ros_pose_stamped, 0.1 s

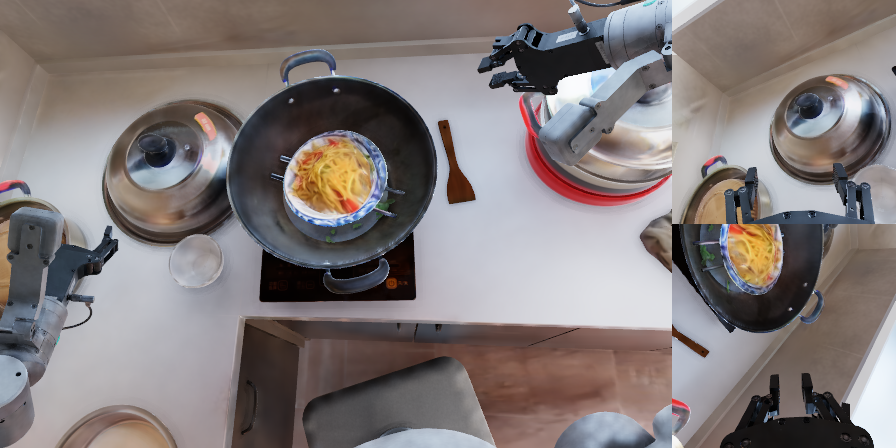R 452 -294 381, 51 55 -66, 47 47 75, 21. L 479 298 313, 88 -10 -47, -33 -84 -43, 70. Camera 146 -56 874, 36 1 -93, -31 -94 -13
right_pose: {position: {x: 0.4523, y: -0.2942, z: 0.3811}, orientation: {x: 0.345, y: 0.844, z: 0.384, w: 0.146}}
right_gripper: {position: 0.0211}
left_pose: {position: {x: 0.4789, y: 0.2975, z: 0.3126}, orientation: {x: -0.815, y: 0.264, z: -0.506, w: 0.100}}
left_gripper: {position: 0.0704}

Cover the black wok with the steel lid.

right_pose: {position: {x: 0.4524, y: -0.2942, z: 0.3812}, orientation: {x: 0.345, y: 0.844, z: 0.384, w: 0.146}}
right_gripper: {position: 0.0213}
left_pose: {position: {x: 0.5242, y: 0.3283, z: 0.3065}, orientation: {x: -0.826, y: 0.158, z: -0.536, w: 0.068}}
